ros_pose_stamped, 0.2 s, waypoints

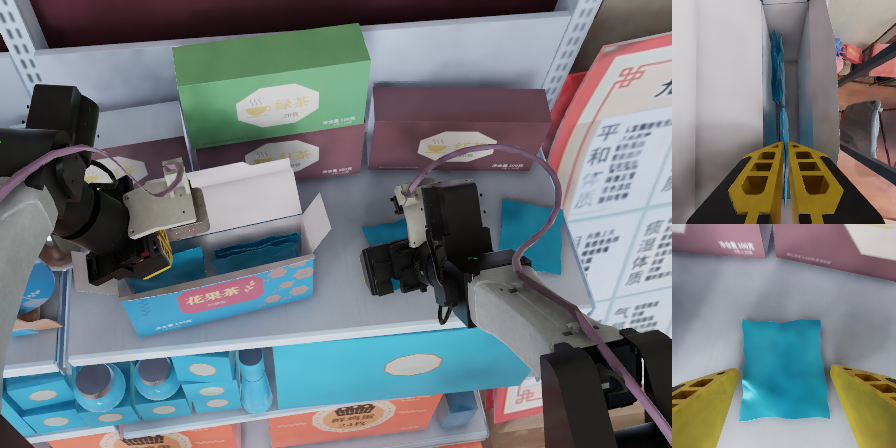R 443 -200 16, 59 10 -80, 17 -99 0, 94. L 413 107 137, 7 -46 -89, -99 -13 -1, 4. Camera 15 -4 856, 50 -11 -86, -14 -99 4
right_pose: {position: {x: 0.4431, y: -0.2000, z: 0.0158}, orientation: {x: -0.946, y: -0.081, z: -0.312, w: 0.028}}
right_gripper: {position: 0.0939}
left_pose: {position: {x: 0.4134, y: 0.1069, z: 0.1371}, orientation: {x: 0.728, y: -0.642, z: 0.183, w: 0.154}}
left_gripper: {position: 0.0038}

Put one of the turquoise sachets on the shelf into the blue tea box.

right_pose: {position: {x: 0.4400, y: -0.1978, z: 0.0102}, orientation: {x: -0.945, y: -0.086, z: -0.313, w: 0.028}}
right_gripper: {position: 0.0944}
left_pose: {position: {x: 0.4173, y: 0.1082, z: 0.1279}, orientation: {x: 0.729, y: -0.638, z: 0.181, w: 0.170}}
left_gripper: {position: 0.0000}
